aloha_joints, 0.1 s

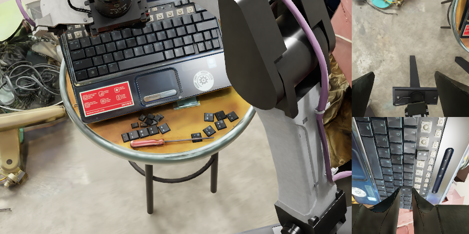R joints 31 117 103 -61 8 -64, 404 -50 132, 30 1 -95, 95 7 30, 15. L joints 12 86 110 -87 5 9, 277 280 317, 47 2 -88, 3 -100 0, 87. Camera -120 4 713, 48 -12 -87, -23 -97 0
[0.208, 1.499, 1.927, -1.513, 0.083, 0.158, 1.00, 0.547, 2.034, 1.792, -1.059, 0.147, -1.119, 0.18]

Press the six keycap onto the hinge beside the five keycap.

[0.208, 1.499, 1.927, -1.513, 0.083, 0.158, 1.00, 0.557, 2.072, 1.873, -1.061, 0.194, -1.095, 0.10]
